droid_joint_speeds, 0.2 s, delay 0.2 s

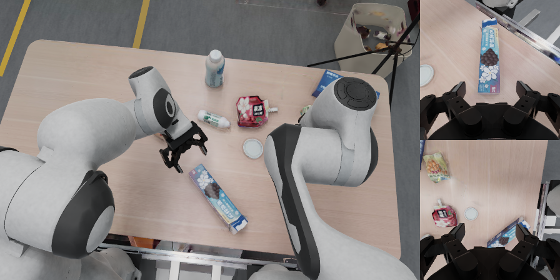R joints 1 -40 0 -153 1 113 46, 335 -241 315, 1 2 -100, -100 1 -1, 85. L joints -23 7 6 -140 -39 120 102, 342 34 123, -44 -42 -79, -70 72 1, 85. Camera 53 -30 1119, 34 2 -94, 9 -100 2

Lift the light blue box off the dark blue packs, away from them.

[0.00, 0.00, 0.00, 0.00, 0.00, 0.00, 0.00, 0.00, 0.00, 0.00, 0.00, -0.01, -0.01, 0.01, 0.00, 0.00]
